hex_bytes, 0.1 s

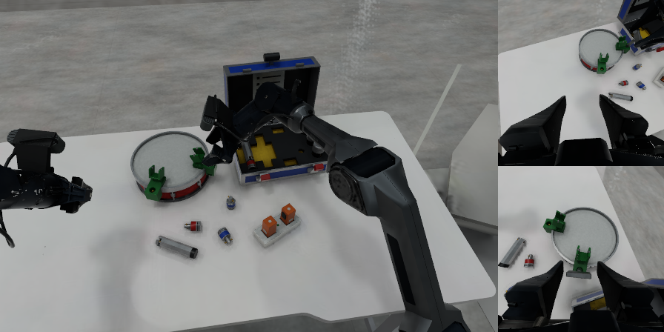R -82 604 570, -65 75 6, 6 -2 100, 57. L -320 518 377, 7 81 58, 99 0 -12, 57. Camera 723, 1 76 65, 100 -2 0

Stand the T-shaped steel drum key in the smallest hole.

8437F57C08008008006B88008008008008008006D3
